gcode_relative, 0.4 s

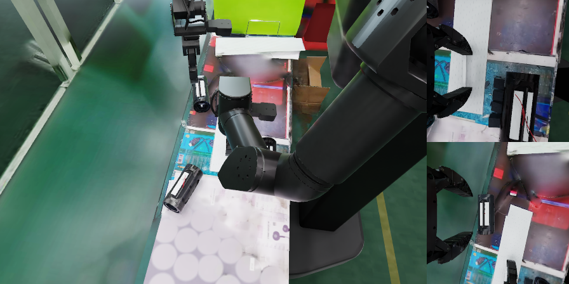R 382 -228 132, 0 0 -100, -21 98 0, 85. L 231 -25 13, 1 0 -100, -8 100 0, 79. Camera 213 518 828, 8 -55 -83, -99 -12 -1

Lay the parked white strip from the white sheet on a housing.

T1 G91 G1 X0.0 Y0.0 Z0.0 A0.0 B0.0 C0.0 S84.4
T2 G91 G1 X0.0 Y0.2 Z3.8 A0.1 B0.0 C0.0 S69.6
